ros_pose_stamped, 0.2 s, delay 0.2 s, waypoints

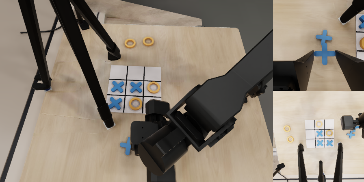R 277 189 51, 42 3 -91, 7 -100 0, 43. Camera 295 285 544, 3 -46 -89, -100 -7 0
pose: {position: {x: 0.2767, y: 0.1889, z: 0.0507}, orientation: {x: -0.976, y: -0.033, z: -0.214, w: 0.007}}
gripper: {position: 0.0430}

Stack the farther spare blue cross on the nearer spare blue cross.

pose: {position: {x: 0.3237, y: 0.1887, z: 0.0468}, orientation: {x: -0.976, y: -0.031, z: -0.217, w: 0.008}}
gripper: {position: 0.0009}
